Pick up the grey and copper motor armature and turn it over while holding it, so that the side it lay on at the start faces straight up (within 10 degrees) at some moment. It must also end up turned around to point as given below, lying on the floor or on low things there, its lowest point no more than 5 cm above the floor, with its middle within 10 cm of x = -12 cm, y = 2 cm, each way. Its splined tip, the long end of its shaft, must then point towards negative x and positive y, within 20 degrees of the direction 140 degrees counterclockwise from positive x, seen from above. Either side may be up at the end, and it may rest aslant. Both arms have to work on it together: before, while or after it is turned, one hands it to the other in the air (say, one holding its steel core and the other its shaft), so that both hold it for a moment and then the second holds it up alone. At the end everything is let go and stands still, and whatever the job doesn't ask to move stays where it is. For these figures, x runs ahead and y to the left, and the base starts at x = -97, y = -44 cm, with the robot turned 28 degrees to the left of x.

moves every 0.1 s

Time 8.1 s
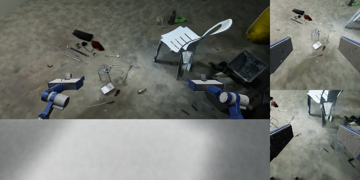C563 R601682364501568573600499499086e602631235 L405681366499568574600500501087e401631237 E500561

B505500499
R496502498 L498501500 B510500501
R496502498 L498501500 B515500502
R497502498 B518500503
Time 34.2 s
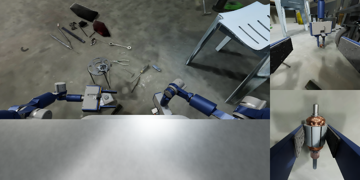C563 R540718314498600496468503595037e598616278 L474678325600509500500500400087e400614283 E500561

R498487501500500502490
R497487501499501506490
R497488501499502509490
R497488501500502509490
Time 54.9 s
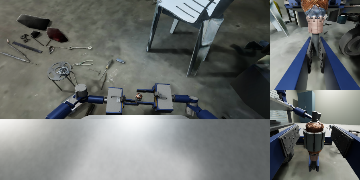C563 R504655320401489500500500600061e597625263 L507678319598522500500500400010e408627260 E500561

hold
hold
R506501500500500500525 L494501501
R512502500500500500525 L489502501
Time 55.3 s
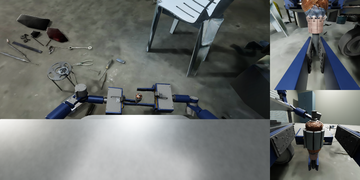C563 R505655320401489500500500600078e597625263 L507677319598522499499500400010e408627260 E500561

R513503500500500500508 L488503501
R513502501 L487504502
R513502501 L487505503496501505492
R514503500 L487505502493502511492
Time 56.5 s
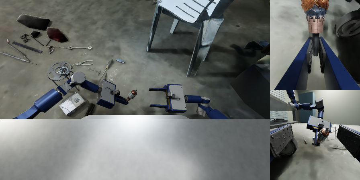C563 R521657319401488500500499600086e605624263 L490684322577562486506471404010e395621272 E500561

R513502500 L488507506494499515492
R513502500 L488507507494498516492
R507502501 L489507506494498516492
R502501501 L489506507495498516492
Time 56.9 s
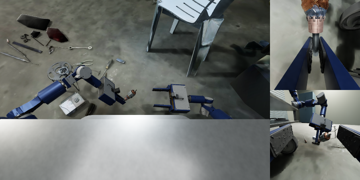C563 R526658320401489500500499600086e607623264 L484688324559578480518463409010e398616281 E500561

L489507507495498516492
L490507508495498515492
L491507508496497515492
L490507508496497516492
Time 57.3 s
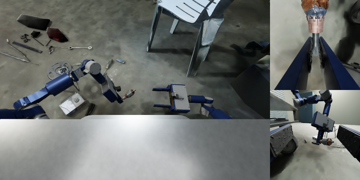C563 R526658320401489500500499600086e607623264 L479690327543587476529462412010e404612288 E500561

L490507507497497516492
L492506508497497516492
L492508508497497516492
L492507508498496516492
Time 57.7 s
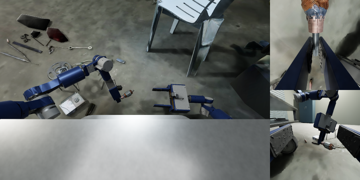C563 R526658320401489500500499600086e607623264 L474694329519594473545467417010e416605295 E500561

L492508507502498511492
L494507509506500506492
L492509508507500504492
L491510507507500504492e498514488
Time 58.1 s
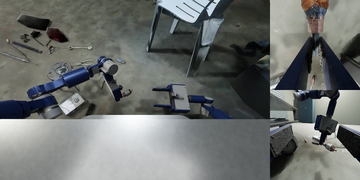C563 R526658320401489500500499600086e607623264 L473696332511597479548476416010e419604296 E500561

L492510508508500504492e501515486
L493510507507500504492
L493511506507500504492
L493510508507500504492
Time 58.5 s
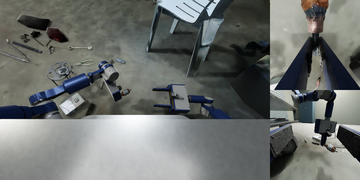C563 R526658320401489500500499600086e607623264 L469701336505599491549490414010e419609291 E500561

L493510508507501504492
L493510508507500504492e505512487
L493511508507500504492e507513484
L494511507507500504492
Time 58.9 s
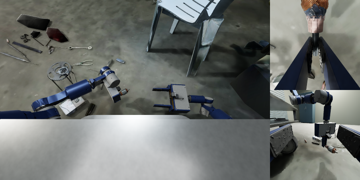C563 R526658320401489500500499600086e607623264 L465705339498600501550502413010e420613286 E500561

L495511507507500504492
L495511508507500504492
L494511508508500504492e507509487
L495511508508500504492e508510485
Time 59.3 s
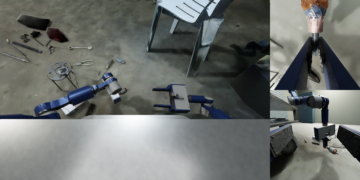C563 R526658320401489500500499600086e607623264 L463709343492599513549515414010e421615283 E500561

L496511506507500504492
L495511507507500504492
L496511507507500504492
L496512506507501504492e511506489
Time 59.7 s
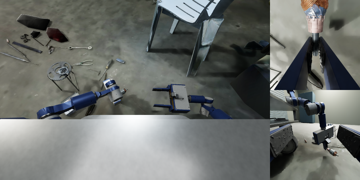C563 R526658320401489500500499600086e607623264 L461714345486597522548526416010e423617280 E500561

L497512507507501504492e513506488
L497512506507500504492
L497511504504500502492
L499509503
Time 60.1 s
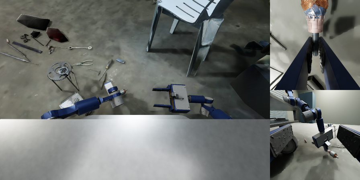C563 R526658320401489500500499600086e607623264 L460719347483594529546534418010e427618277 E500561

L499508503
L500504503
L499503502e508499498
L500504502e508499498
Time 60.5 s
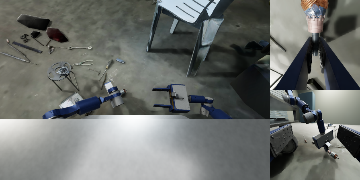C563 R526658320401489500500499600086e607623264 L459721348483594529546534418010e429618277 E500561

L500505501
L500505501
L500505502
L500504502
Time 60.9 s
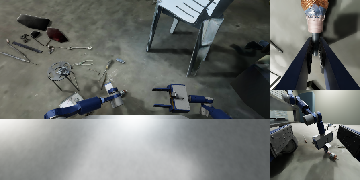C563 R526658320401489500500499600086e607623264 L459723348483594529546534418010e430617278 E500561

L500501502
hold
hold
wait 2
L500500500500500500519
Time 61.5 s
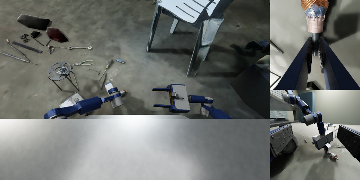C563 R526658320401489500500499600086e607623264 L459723348483594529546534418015e430617278 E500561

L500500500500500500519
L500501500500500500508
hold
hold
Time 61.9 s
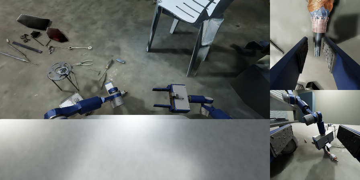C563 R526658320401489500500499600086e607623264 L460723349483594530546534418028e430617278 E500561

hold
L501495498500500500505
L502489497500500500505
L505471491500500500540
L507456484500500501540
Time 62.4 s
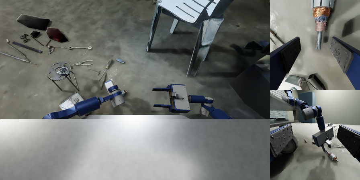C563 R526658320401489500500499600086e607623264 L462713347483594530546535419063e427619275 E500561

L504473489500500500532
L500495496499500500515
L499502499499500500505
hold
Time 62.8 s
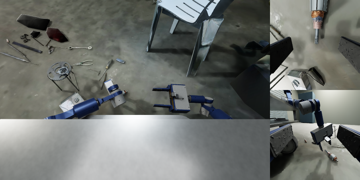C563 R526658320401489500500499600086e607623264 L462709345483594530546534418086e426621272 E500561

hold
hold
hold
hold
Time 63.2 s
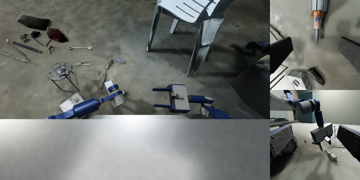C563 R526658320401489500500499600086e607623264 L462709345483594530546534418086e426621272 E500561

hold
hold
hold
hold
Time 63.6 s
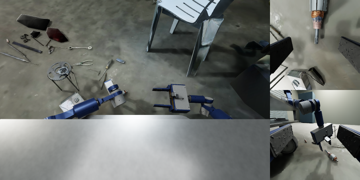C563 R526658320401489500500499600086e607623264 L462709345483594530546534418086e426621272 E500561

hold
hold
hold
hold
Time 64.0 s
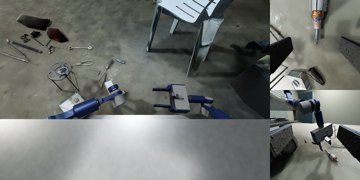C563 R526658320401489500500499600086e607623264 L462709345483594530546534418086e426621272 E500561

done
